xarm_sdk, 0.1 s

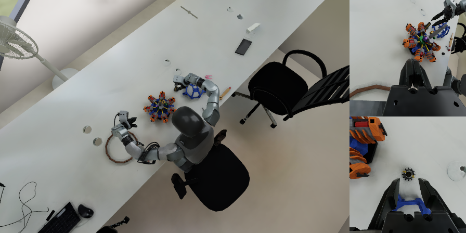R 356 -232 57, 39 32 -86, 63 -78 0, 39. L 346 162 152, 20 -74 -64, -74 -54 40, 0. Camera -76 196 1235, 23 -20 -95, -68 -74 -1
right.set_servo_cartesian([356.3, -231.8, 57.1, -179.8, -30.3, 38.9])
right.set_gripper_position(406)
left.set_servo_cartesian([346.4, 162.2, 152.3, 148.2, -41.2, -32.0])
left.set_gripper_position(0)

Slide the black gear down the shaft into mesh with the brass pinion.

right.set_servo_cartesian([358.0, -229.8, 51.1, -179.7, -30.2, 38.9])
right.set_gripper_position(412)
left.set_servo_cartesian([346.4, 162.3, 152.4, 148.2, -41.2, -32.0])
